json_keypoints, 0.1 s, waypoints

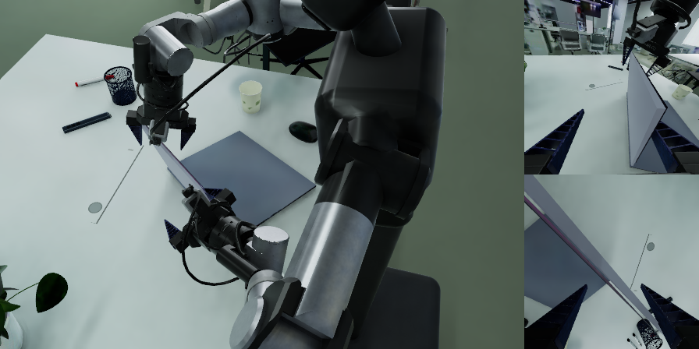R 489 -20 196, 13 16 -98, 95 25 17, 100. L 358 150 202, 83 -50 -25, -47 -86 17, 103. Camera 24 702 1047, 17 -62 -76, -97 -26 0
{"right": {"points": [473.2, -39.7, 313.7, 431.5, -35.4, 186.3, 545.6, -5.1, 206.3]}, "left": {"points": [258.5, 210.2, 233.0, 328.7, 96.7, 213.2, 386.8, 203.4, 191.7]}}

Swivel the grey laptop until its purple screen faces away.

{"right": {"points": [481.3, -61.6, 314.1, 439.2, -56.5, 187.2, 553.5, -30.3, 205.8]}, "left": {"points": [288.1, 214.5, 238.0, 359.5, 101.8, 217.5, 416.5, 209.3, 196.9]}}
